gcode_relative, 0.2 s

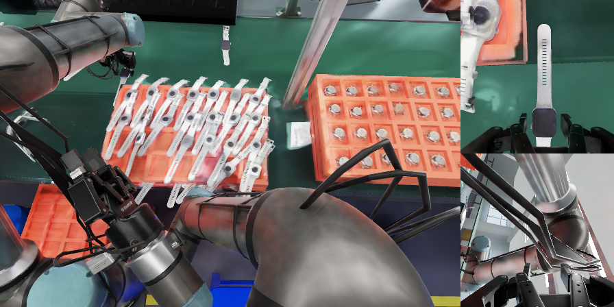R 211 229 371, 72 54 43, -48 -7 88, 48. L 696 405 13, 0 0 -100, 8 100 0, 53. Camera 75 -5 710, 39 1 -92, 1 -100 -1

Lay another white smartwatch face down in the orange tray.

T1 G91 G1 X0.0 Y0.0 Z0.0 A0.0 B0.0 C0.0 S48.5
T2 G91 G1 X-0.4 Y0.1 Z-1.3 A0.0 B0.0 C0.0 S12.1
